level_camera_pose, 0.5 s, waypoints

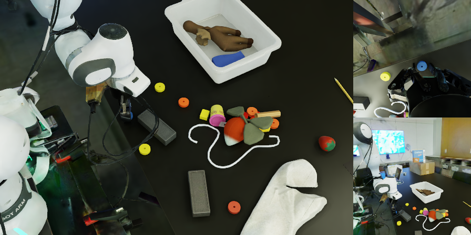R -160 1033 766, 0 100 -1, -13 1 99, 52. Camera 1048, 0 81 59, 100 0 0
R460758442500600499487501599052

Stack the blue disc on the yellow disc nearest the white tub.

R460759442500600499487501599008
